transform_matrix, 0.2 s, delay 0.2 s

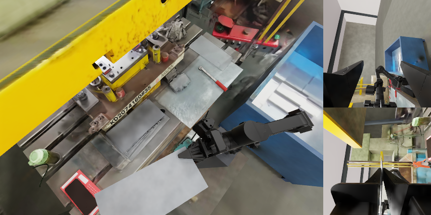R 136 -81 344, 49 85 19, 6 18 -98, 1. L -113 152 390, -58 -80 -15, 1 17 -99, 70. Camera 150 -13 821, 25 -27 -93, -74 -67 0
right matrix: 0.867 0.056 0.495 0.136 -0.496 0.182 0.849 -0.081 -0.043 -0.982 0.186 0.344; gripper: 0.001
left matrix: -0.817 0.011 -0.577 -0.113 0.570 0.172 -0.803 0.152 0.090 -0.985 -0.147 0.390; gripper: 0.070

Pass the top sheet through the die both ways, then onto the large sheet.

right matrix: 0.999 -0.032 0.035 0.018 -0.027 0.220 0.975 -0.093 -0.039 -0.975 0.219 0.350; gripper: 0.000
left matrix: -0.817 0.011 -0.577 -0.112 0.570 0.172 -0.803 0.152 0.090 -0.985 -0.146 0.390
